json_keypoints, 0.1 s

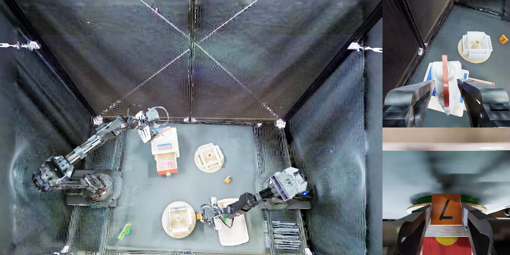R -135 -69 40, -10 76 -64, -99 -13 0, 37. L 240 162 281, 25 -59 -77, -93 -38 0, 33. Camera -224 9 1256, 44 -1 -90, 1 -100 2
{"right": {"points": [-123.2, -160.4, 117.5, -106.5, -65.5, 40.5, -163.1, -72.7, 40.4]}, "left": {"points": [210.1, 232.8, 372.6, 215.1, 151.7, 280.4, 264.1, 171.8, 280.6]}}

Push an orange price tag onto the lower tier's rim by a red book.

{"right": {"points": [-123.3, -160.4, 117.5, -124.9, -67.9, 40.4, -144.8, -70.5, 40.3]}, "left": {"points": [209.7, 232.5, 374.3, 214.4, 150.9, 282.5, 264.3, 171.1, 282.9]}}
